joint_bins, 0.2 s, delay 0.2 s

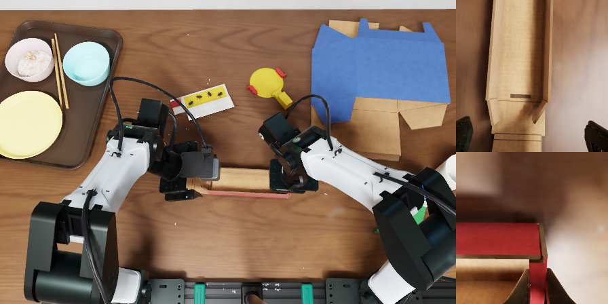R joints 36 103 59 -47 1 38, 243 -85 33, -1 -1 -100, -6 -100 1, 9. L joints -10 91 51 -47 32 83, 246 122 78, -4 -53 -85, -100 5 2, 76. Camera 18 52 908, 33 1 -94, 0 -100 -1

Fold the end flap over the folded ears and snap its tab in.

128 128 128 128 128 128 0 128 128 128 128 129 128 215
